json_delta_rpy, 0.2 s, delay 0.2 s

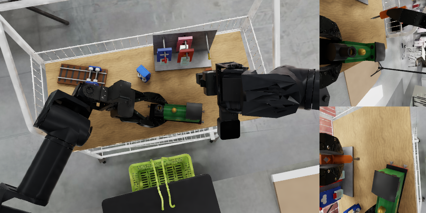R 451 -226 161, 44 -2 -90, 11 99 3, 19. L 389 -89 83, -28 -82 -50, -95 32 0, 48. Camera 205 -27 979, 23 -6 -97, -24 -97 0

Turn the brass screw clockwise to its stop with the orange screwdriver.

{"right": {"position": {"x": 5.6, "y": -2.8, "z": -1.9}, "rotation": {"roll": -0.1, "pitch": -0.3, "yaw": -0.6}, "grip": 0.00}, "left": {"grip": 0.06}}
